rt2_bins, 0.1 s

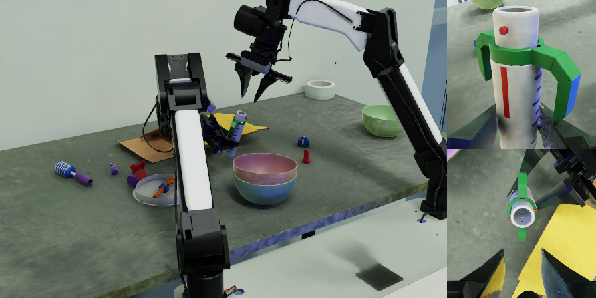R 414 -72 202, 24 15 -96, 81 51 28, 29. L 430 -31 87, -15 -91 -40, -95 24 -20, 33. Camera -640 667 592, 78 -49 -38, -53 -85 0

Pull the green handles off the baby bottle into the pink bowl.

0 128 128 127 128 128 128 168 128 128 128 128 128 128 255
